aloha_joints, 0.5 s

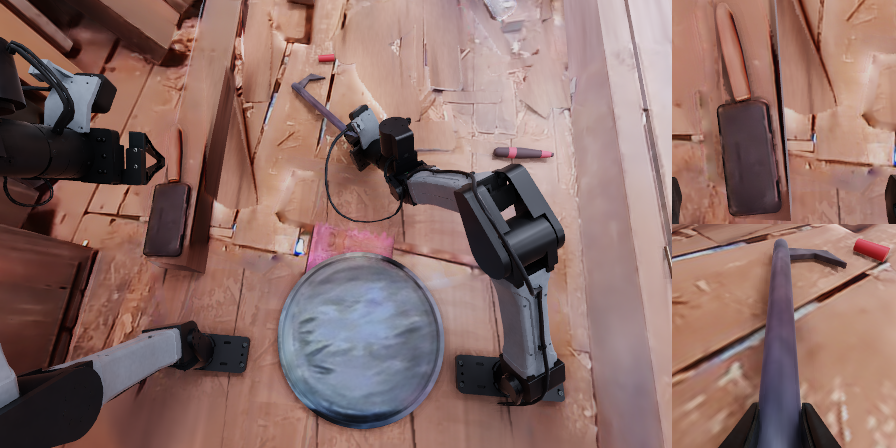R joints 30 137 82 32 -11 -10, 521 30 43, 68 62 -39, 70 -71 9, 20. L joints 13 77 99 -84 6 12, 275 354 311, 46 0 -89, -1 -100 0, 98. Camera 52 8 714, 33 6 -94, 8 -100 -3
[0.223, 1.347, 1.721, -1.473, 0.106, 0.213, 1.00, 0.525, 2.389, 1.424, 0.559, -0.192, -0.180, 0.20]

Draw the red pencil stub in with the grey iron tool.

[0.223, 1.347, 1.721, -1.473, 0.106, 0.213, 1.00, 0.542, 2.590, 1.826, 0.350, -0.174, -0.171, 0.13]
